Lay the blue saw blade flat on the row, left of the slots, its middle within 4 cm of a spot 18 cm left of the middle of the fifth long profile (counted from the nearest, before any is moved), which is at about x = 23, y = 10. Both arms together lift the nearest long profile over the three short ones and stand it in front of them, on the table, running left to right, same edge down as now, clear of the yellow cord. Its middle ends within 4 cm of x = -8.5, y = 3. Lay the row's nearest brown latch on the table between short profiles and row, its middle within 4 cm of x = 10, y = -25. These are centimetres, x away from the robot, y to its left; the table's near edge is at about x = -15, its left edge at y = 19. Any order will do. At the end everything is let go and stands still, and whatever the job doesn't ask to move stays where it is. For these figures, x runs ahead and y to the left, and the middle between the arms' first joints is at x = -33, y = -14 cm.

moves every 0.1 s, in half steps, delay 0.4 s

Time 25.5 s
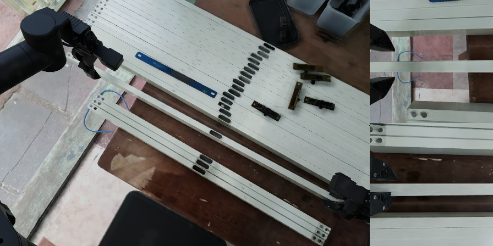C576 R607721245484598508550501587018e597643155 L427724348500600500450500413045e383632280

L497516493500498500500
L495522494
L493522494
L496520495
L500520496
L498518496
L498516496498500501491
L498516496498500501491
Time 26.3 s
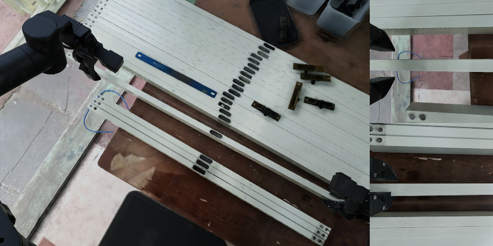C576 R607721245484598508550501587018e597643155 L427727348500600500451500413045e384633280

L499514498500500500460
L498508496500500500461
L498506496498500501472
L498504496498500501483
L496504497500500500483
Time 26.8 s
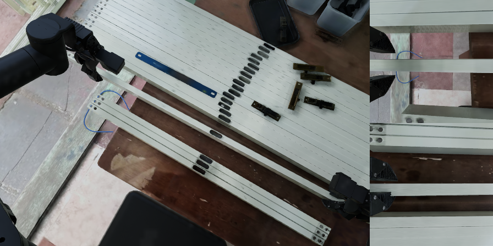C576 R607721245484598508550501587018e597643155 L427730348500600500452500413028e384634280

L496504497500500500483
L498504496
L499504498
L499504498
L499504498
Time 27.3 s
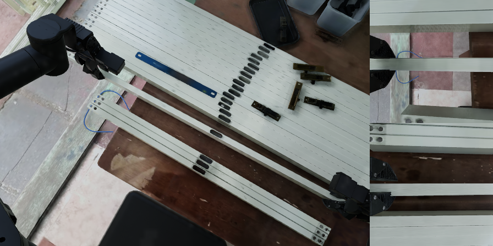C576 R608721245484598508550501587018e597643155 L427730348500600500452500413018e384633280

L499502498
L499502498
L499504498
L499502498
R497492499 L496484497501500502490
R496482497501500502490 L496464497502500504490
R495472498504500503490 L496438500504502503490
R495464498506500504490 L495422504505502502490
R493464499504500505490 L495420504505500502490
R473474489 L475442494
R450484479 L452460483503500501490
R443492474 L443472478
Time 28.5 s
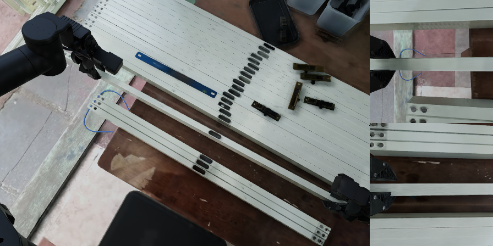C576 R606717244482598509550502587018e597641153 L425721346497600500451498413018e381631277

R443494474 L445480477
R440496471 L442488474
R439500469 L441494473
R439500469 L440496471
R437498470 L437494470
